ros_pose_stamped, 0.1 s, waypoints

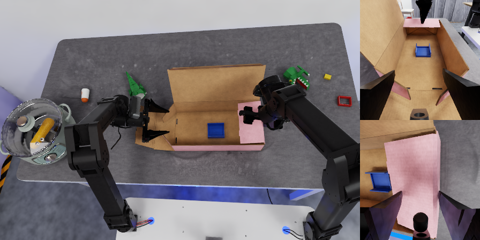R 345 -142 81, 9 26 -96, -6 -96 -27, 60. L 353 182 89, 4 -94 -33, -100 -5 1, 80. Camera -13 2 944, 40 14 -91, 4 -99 -13
right_pose: {position: {x: 0.3452, y: -0.1420, z: 0.0808}, orientation: {x: -0.989, y: 0.034, z: -0.039, w: 0.135}}
right_gripper: {position: 0.0603}
left_pose: {position: {x: 0.3525, y: 0.1821, z: 0.0890}, orientation: {x: 0.591, y: -0.560, z: 0.418, w: 0.403}}
left_gripper: {position: 0.0798}

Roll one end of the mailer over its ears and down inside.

right_pose: {position: {x: 0.3438, y: -0.1444, z: 0.0735}, orientation: {x: -0.996, y: 0.028, z: -0.037, w: 0.082}}
right_gripper: {position: 0.0601}
left_pose: {position: {x: 0.3526, y: 0.1822, z: 0.0863}, orientation: {x: 0.592, y: -0.567, z: 0.411, w: 0.399}}
left_gripper: {position: 0.0800}
